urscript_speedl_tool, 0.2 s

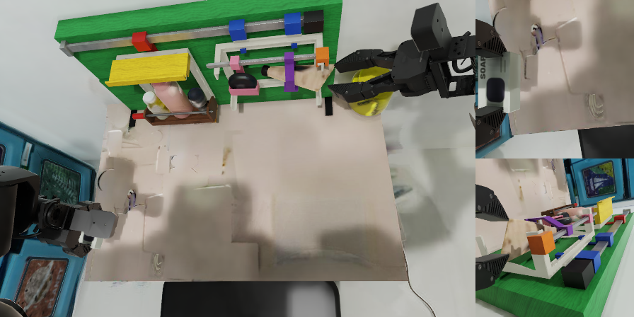R 80 609 370, -81 51 29, 35 2 94, 47. L -497 698 90, -24 97 4, -19 -1 -98, 63. Camera 829, -20 93 32, 98 21 0

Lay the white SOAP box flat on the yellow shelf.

speedl(in_tool([-0.135, -0.060, -0.127, -0.71, -0.06, 0.43]), a=5) # right
rq_move(142) # right
speedl(in_tool([0.024, -0.157, -0.206, 0.22, 0.00, 0.88]), a=5) # left
rq_move(202) # left
